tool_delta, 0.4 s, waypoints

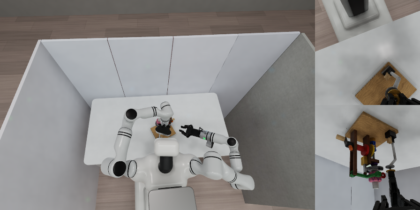R 180 1082 401, -81 42 41, -45 0 -89, 24. L 58 1160 425, 1 100 -1, -95 1 30, 14. Camera 1356, 1 88 48, 100 -1 0

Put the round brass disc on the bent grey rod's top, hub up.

R500500500500500500501 L500500512500500500486
